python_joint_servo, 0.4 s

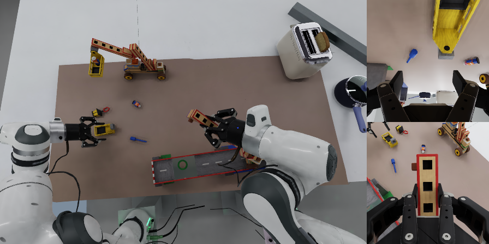R joints -22 -27 56 -120 56 142 -49, 454 50 363, 43 59 -68, 83 -56 3, 32. L joints -21 12 51 -120 -49 96 -45, 488 515 107, 10 -72 -68, 99 16 -2, 78. Camera 324 140 934, 23 -2 -97, -5 -100 1
right.servo_j([-0.385, -0.476, 0.970, -2.101, 0.983, 2.481, -0.859])
right.gripper.move(0.032)
left.servo_j([-0.372, 0.205, 0.898, -2.100, -0.862, 1.675, -0.784])
left.gripper.move(0.078)

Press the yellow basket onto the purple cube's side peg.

right.servo_j([-0.638, -0.378, 1.181, -1.928, 0.704, 2.349, -0.585])
right.gripper.move(0.000)
left.servo_j([-0.254, 0.382, 0.837, -1.945, -0.922, 1.612, -0.705])
